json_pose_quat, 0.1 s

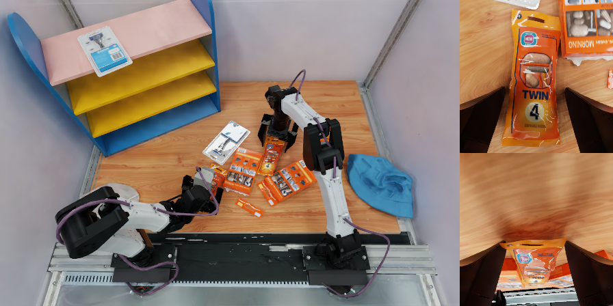R 428 -142 13, 0 -1 -100, -32 -95 1, 90. L 217 117 19, 76 -30 -58, -37 -93 -1, 90. Camera -159 2 961, 50 3 -86, 1 -100 -3
{"right": {"position": [0.428, -0.142, 0.013], "rotation": [0.004, 0.987, -0.163, 0.003], "gripper": 0.090}, "left": {"position": [0.217, 0.117, 0.019], "rotation": [0.083, 0.873, -0.168, 0.451], "gripper": 0.090}}

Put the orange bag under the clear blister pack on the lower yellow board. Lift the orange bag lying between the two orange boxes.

{"right": {"position": [0.429, -0.142, 0.015], "rotation": [0.004, 0.987, -0.162, 0.007], "gripper": 0.086}, "left": {"position": [0.215, 0.119, 0.016], "rotation": [0.079, 0.875, -0.171, 0.445], "gripper": 0.086}}
